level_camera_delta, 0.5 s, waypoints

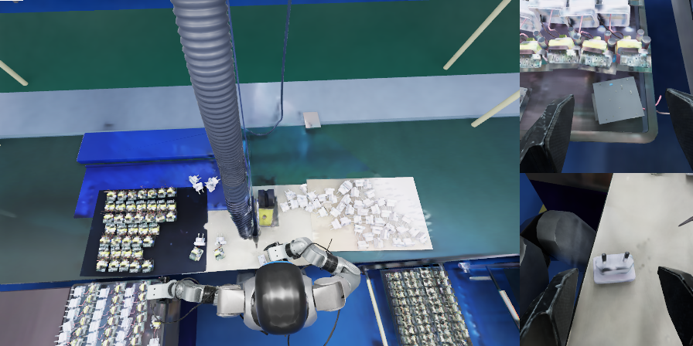R 36 1005 58, -73 65 -21, -27 1 96, 57. L -420 1079 -63, -80 59 -6, -8 -2 100, 64. Camera 1064, 0 92 40, 100 0 0

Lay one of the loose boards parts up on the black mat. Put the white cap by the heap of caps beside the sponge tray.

R499500499501499500501 L480541496506516501501
